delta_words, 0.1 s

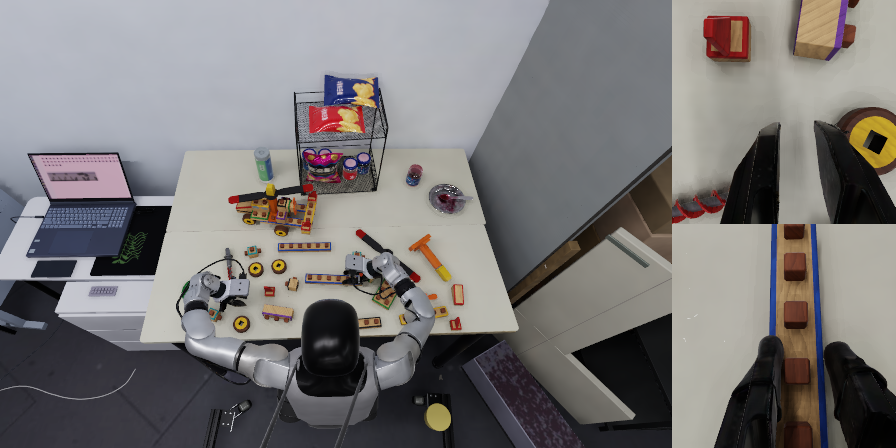R 56 1120 489, -70 71 3, 4 0 100, 22. L -274 1109 400, 50 87 0, 1 0 -100, 19. Camera 1169, 1 85 53, 100 -2 0

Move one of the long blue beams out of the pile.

R right 2 down 5 near 8 tipaway 1 ccw 3 tipleft 1 close 22 L right 0 tipaway 0 open 1
